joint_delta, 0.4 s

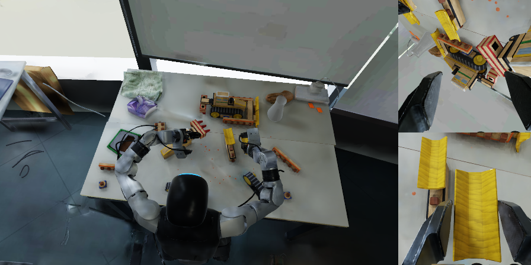R joints -52 -61 13 7 75 74 -8, 387 -231 110, 67 14 -73, 21 -98 0, 43. L joints -88 56 -61 13 31 -42 -37, 377 21 178, 47 -59 -66, 20 80 -57, 63. Camera -153 -39 1107, 51 3 -86, 7 -100 0

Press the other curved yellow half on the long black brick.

R553481495454556464460457 L500500500500500500500499
